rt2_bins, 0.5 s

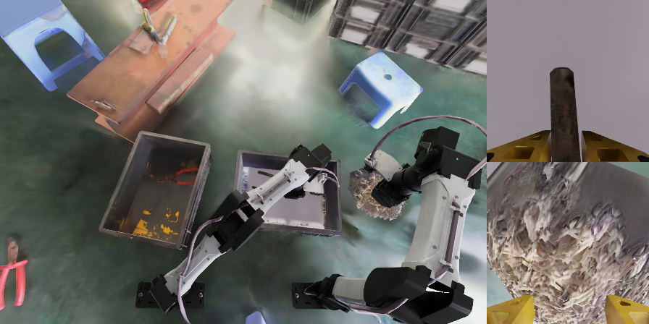R 272 -364 207, 12 -4 -99, 65 -75 11, 42. L 325 -143 17, 0 0 -100, -100 4 0, 16. Camera 66 27 877, 39 -1 -92, 1 -100 1

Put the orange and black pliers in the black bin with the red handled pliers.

0 128 128 128 128 128 128 255 121 137 162 125 127 136 255
